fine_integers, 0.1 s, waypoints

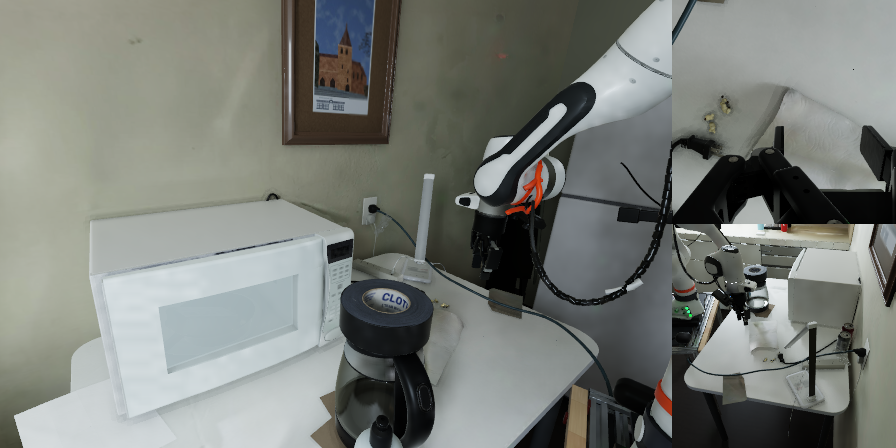R 359 -317 192, 1 -7 -100, -56 83 -7, 60. Camera 191 545 551, 58 -76 -30, -79 -61 4
35912,-31655,19247,9188,-29924,1151,5963

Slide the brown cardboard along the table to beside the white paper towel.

36099,-38183,14184,11347,-29179,958,5948
